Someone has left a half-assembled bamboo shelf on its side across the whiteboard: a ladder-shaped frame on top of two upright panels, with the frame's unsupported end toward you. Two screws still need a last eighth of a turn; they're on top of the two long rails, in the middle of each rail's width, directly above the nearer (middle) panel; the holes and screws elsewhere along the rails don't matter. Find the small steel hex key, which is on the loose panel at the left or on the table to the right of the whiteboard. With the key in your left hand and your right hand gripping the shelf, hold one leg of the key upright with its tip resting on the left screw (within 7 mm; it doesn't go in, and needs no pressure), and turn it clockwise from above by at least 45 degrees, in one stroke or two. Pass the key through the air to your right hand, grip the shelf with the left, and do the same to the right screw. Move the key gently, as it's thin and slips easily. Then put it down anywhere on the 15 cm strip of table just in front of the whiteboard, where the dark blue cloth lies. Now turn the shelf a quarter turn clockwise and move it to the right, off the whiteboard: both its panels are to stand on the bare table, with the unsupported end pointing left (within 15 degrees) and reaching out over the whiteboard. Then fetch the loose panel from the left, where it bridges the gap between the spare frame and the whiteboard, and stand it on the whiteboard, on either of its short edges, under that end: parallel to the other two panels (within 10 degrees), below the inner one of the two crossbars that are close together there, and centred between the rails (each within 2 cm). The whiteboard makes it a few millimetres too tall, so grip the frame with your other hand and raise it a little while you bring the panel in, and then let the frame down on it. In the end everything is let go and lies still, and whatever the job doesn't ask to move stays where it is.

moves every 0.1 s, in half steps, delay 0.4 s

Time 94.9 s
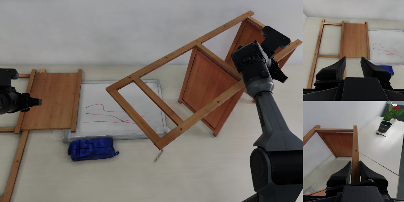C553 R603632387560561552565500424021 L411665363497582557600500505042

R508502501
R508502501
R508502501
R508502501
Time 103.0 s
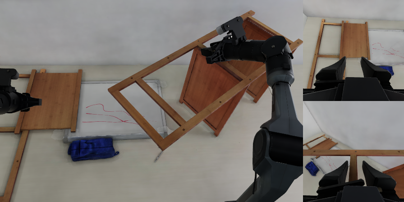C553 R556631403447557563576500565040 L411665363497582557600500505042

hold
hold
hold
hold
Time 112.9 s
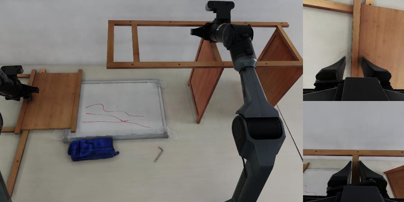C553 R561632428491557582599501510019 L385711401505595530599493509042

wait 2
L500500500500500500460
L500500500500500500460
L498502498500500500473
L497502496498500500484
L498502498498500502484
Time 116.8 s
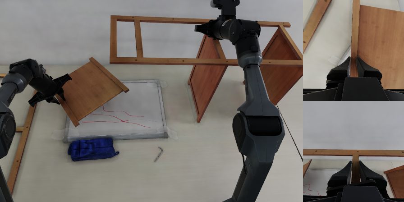C553 R563629428489558580599504511019 L431691386524596515572472563017

R508486499 L579436488498476476490
R508488499 L583434486498474474490
R506488499 L567438490501478478490
R506488499 L571436489498478476490
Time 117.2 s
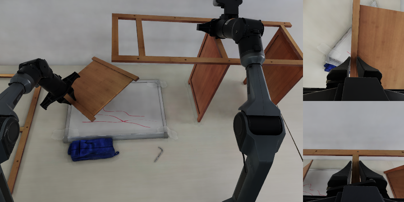C553 R564629428488558580599505511019 L442688383530594514560470574017

R504490499 L577434489496474474490
R504492499 L583432488494470471490
R504492499 L585430487493468467490
R504492499 L580430492493470467490
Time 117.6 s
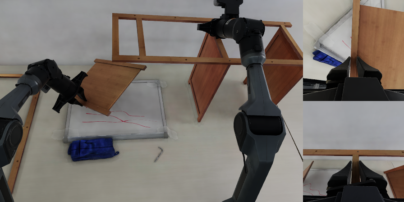C553 R564628428488558580599506511019 L453685380537592512548470582017

R502494500 L574432495493470467490
R502494500 L568432498493470467490
R502494500 L567432502493470465490
R502494500 L565434504493472465490
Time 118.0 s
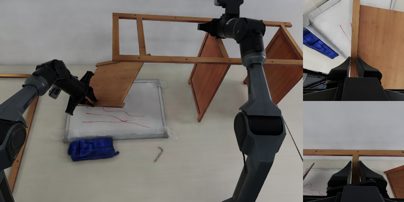C553 R565628428487558580599506511019 L464682378546588511530473592017

R502494500 L563436505492474463490
R502496500 L565440504492478461490
R502496500 L565444504492480459490
L563450503492484459490
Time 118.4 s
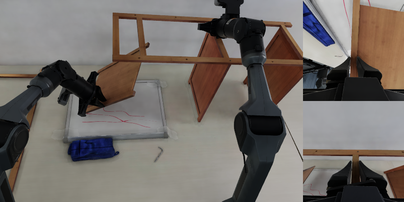C553 R565628428487558580599506511019 L473680376556582510511481598017

L563454501492488461490
L557454502494492462490
L551454503499494466490
L547452501503496467490
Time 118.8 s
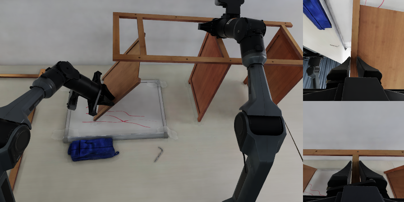C553 R565628428487558581599506511019 L482676376569572511495489599017

L544456500503498467490
L544458500505498467490
L542460498505500467490
L534462497504500475490
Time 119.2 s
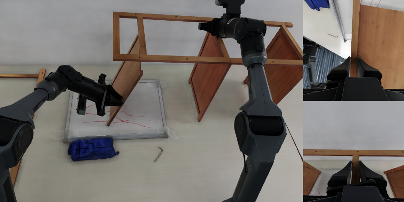C553 R565628428488558581599507511019 L489675376579560511488498599017

L530462498505500477490
L530462498506500475490
L528464498507500477490
L528464500506498475490
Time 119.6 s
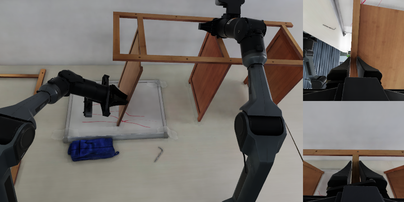C553 R565628428488558581599507511019 L493674377586549513486499599017

L528462500508498473490
L526462500507498477490
L522462497506500483490
L516462496506502487490
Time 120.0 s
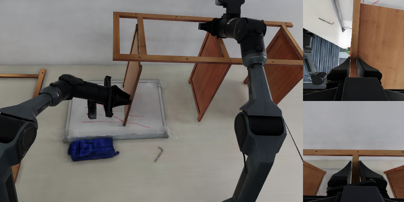C553 R565628428488558581599507511019 L496673377590541515484500599017

L513464494504502489490
L513464494505504491490
L511464494505504491490
L511466494505504493490
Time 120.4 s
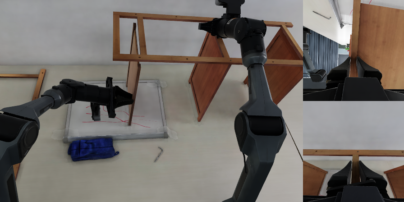C553 R565628428488558581599507511019 L498673378593534517482500598017

L508468497505502493490
L504474499505502495490
L502478502506500497490
L500482502
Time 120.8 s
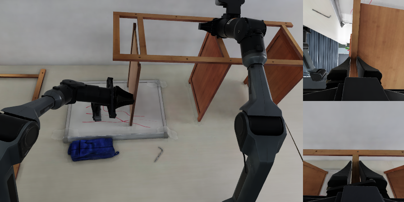C553 R565628428488558581599507511019 L499673377593532517482501598017

L498490502
hold
hold
hold
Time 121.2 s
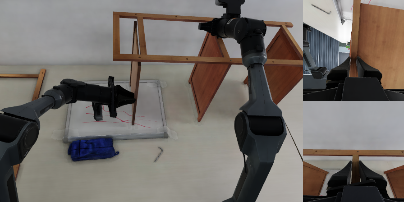C553 R565628428488558581599507511019 L500670377594530516483501599017

hold
L498508502502502498490
L499516504
L499520506501502496490
R498500500 L497528507
R496504501 L497530505
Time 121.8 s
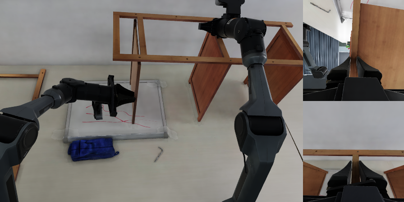C553 R565628428488558581599507511019 L500669377594529517483500599017

R492506501500500498490 L496528503
R490510499499500496490 L496528501
R488514500499502494490 L496528499
R488516500 L496526499
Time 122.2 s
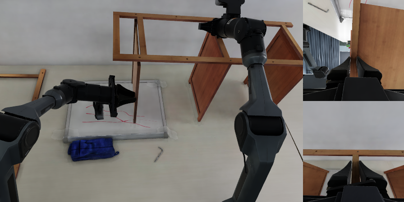C553 R565628428488558581599507511019 L500670377595527516484497599017

R490514499501502496490 L496524499
R490512499501502496490 L496522499
R490514501 L495518497
R488518502499500494490 L495516497
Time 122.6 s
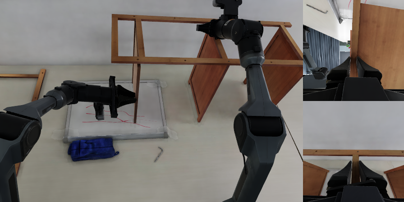C553 R564629428488558581599505511019 L501671378595527516484497599017

R486518502 L496514499
R490516501 L498512498
R494512501 L498506498
R498510502
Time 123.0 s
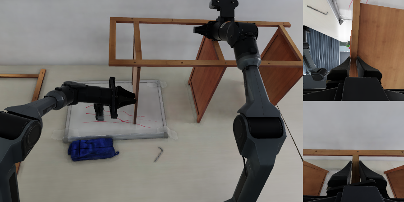C553 R562630428490557582599503510019 L500673378595527516484498599017

R498510502
R498510502
R498510502
R498508502
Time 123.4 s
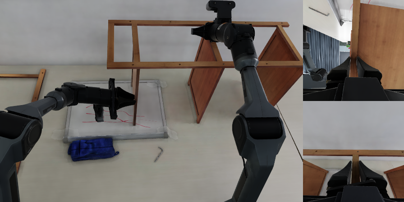C553 R561631427491557581599501510019 L500674378595527516484499599017

R498508502
R498508502
R498508502
R498508502
R498506502
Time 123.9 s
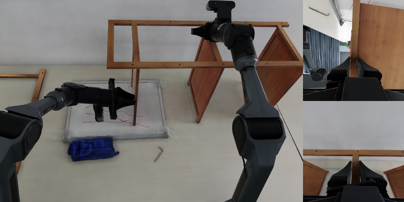C553 R561631427491557582599501510019 L500674378595527516484499599017

R498506500
R500506500
R500506502
R500506500
R500504500
R500504500
R500504500
R500504500
R500504500
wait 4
R500504500500500498520 L500502500500500498518
R500502500500500498520 L500502500500500498518
R500504500500500500516 L500502500498500500514
R504508497
R506508497
R506506497
R506504497
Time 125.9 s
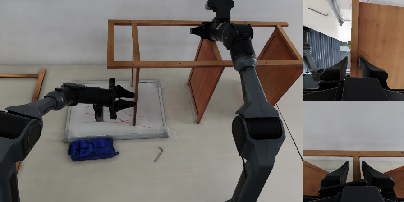C553 R560630428490556583599501511037 L500674378595526515485497599033

R504504497
R502504498
R500500498 L498502500
R499498496 L496500501
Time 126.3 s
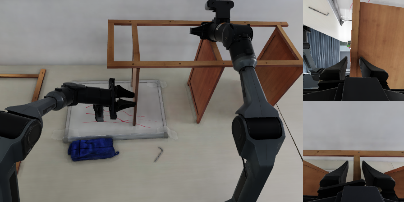C553 R560631428490556582599501511038 L500674378595526515484498599034

R501484494 L482498499
R502468490504500499500 L471494496
R502452486508500501500 L458490490500498502500
R502444486510500501500 L457486484501498504500
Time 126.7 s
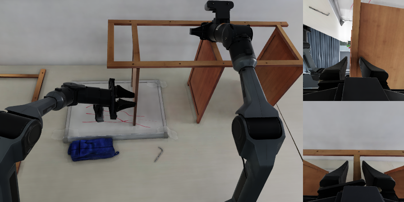C553 R560631428490556582599501511038 L500674377595526515484499599034

R502442486510500501500 L463486483
R502448488508500501500 L469488482501498504500
R502458490508500501500 L475492483501496504500
R503464492506500499500 L480492485
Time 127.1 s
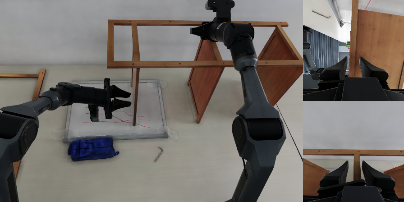C553 R560629426490557582599501511038 L495674378595528517483499598034

R503468492 L482494488501496504500
R503468492506500499500 L482494490501496504500
R503470493506500499500 L483496492501496504500
R503468493506500501500 L481496493501494506500
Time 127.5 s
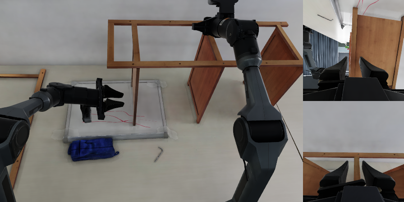C553 R560624425490554584599501511038 L489672376594530519481499598034

R503472493 L485498496501494504500
R503476493 L492498497
R503480495 L496500499
R504482497
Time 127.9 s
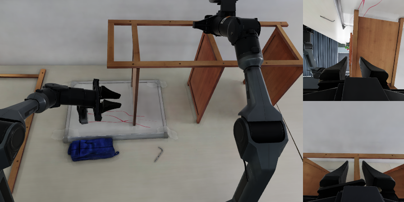C553 R560621424490553584599501511038 L487672374593531520480499598034

R504482497
R504482497
R504486497
R502490498
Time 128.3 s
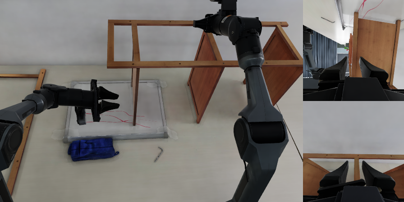C553 R560620424490553584599501511038 L486672373592532521478499598034

R502494500
hold
hold
hold
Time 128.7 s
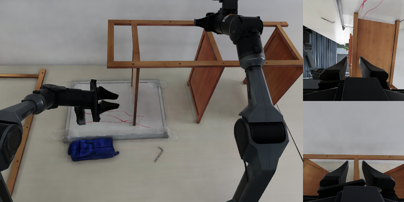C553 R560618423490552585599501511038 L486672373592533522478499597034

hold
hold
hold
hold
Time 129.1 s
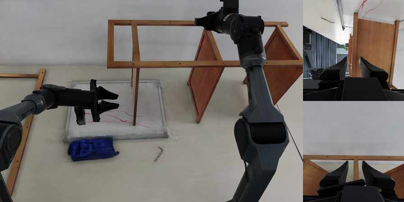C553 R560617423490551585599501511038 L485672373592533522477499597034

hold
hold
hold
hold
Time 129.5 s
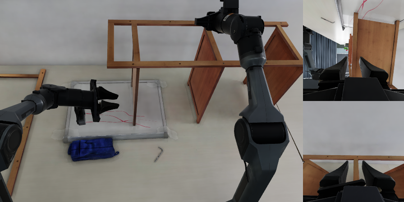C553 R560617423490551585599501511038 L485672373592533522477499597034

hold
hold
hold
hold
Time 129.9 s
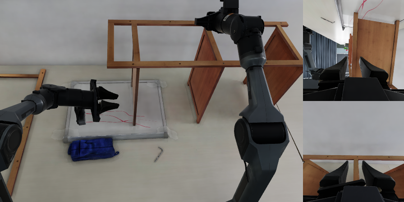C553 R560617423490551585599501511038 L485671373592533522477499597034

hold
hold
hold
hold
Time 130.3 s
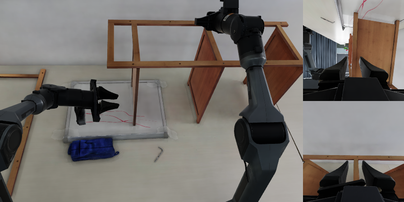C553 R560617423490551585599501511038 L485671373592533522477499597034

done
